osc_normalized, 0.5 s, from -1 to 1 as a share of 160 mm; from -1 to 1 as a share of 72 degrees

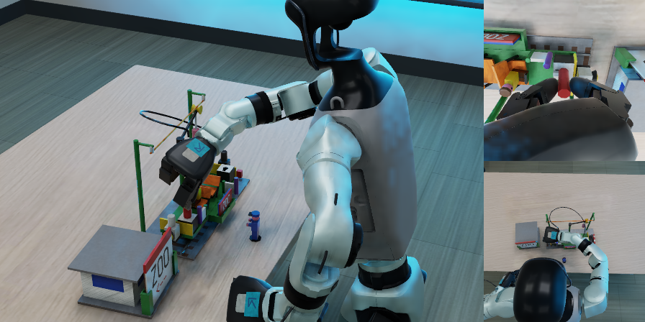R 300 39 100, 22 1 -98, -13 99 -2, 14, tips -10 71 124, -9 92 122, -47 42 56. L 62 184 60, -6 -82 -57, 100 -7 0, 30, tips 11 60 126, 12 98 130, 46 40 54. Camera -291 1056 861, 37 -79 -50, -91 -42 0

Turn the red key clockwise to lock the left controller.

[0.004, -0.004, -0.001, 0.001, -0.001, -0.176, 1.00, 0.000, 0.000, 0.000, 0.000, 0.000, 0.000, 0.000, 0.000, 0.000, 0.000, 0.000, 0.000, 0.000, 0.000, 0.000, 0.23, 0.000, 0.000, 0.000, 0.000, 0.000, 0.000, 0.000, 0.000, 0.000]
